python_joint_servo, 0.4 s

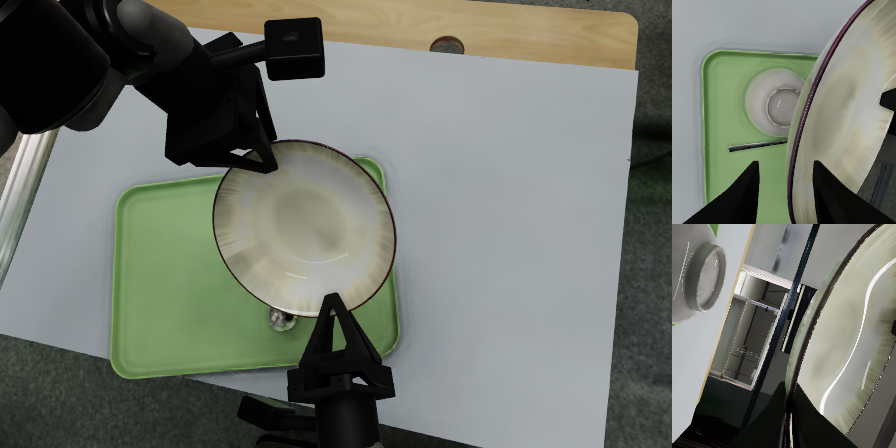R joints -32 36 -92 -111 -62 68 9, 412 -4 156, 95 28 -12, 2 33 94, 3. L joints -71 24 -57 -72 16 50 -75, 533 65 251, -10 -34 -93, -94 -26 20, 30. Camera 349 -105 717, 25 19 -95, 16 -98 -15
right.servo_j([-0.562, 0.637, -1.608, -1.936, -1.075, 1.180, 0.151])
right.gripper.move(0.003)
left.servo_j([-1.234, 0.424, -0.999, -1.255, 0.274, 0.868, -1.311])
left.gripper.move(0.030)

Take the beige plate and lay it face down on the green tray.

right.servo_j([-0.562, 0.638, -1.609, -1.936, -1.074, 1.179, 0.151])
right.gripper.move(0.000)
left.servo_j([-1.229, 0.422, -1.001, -1.256, 0.277, 0.871, -1.304])
left.gripper.move(0.000)
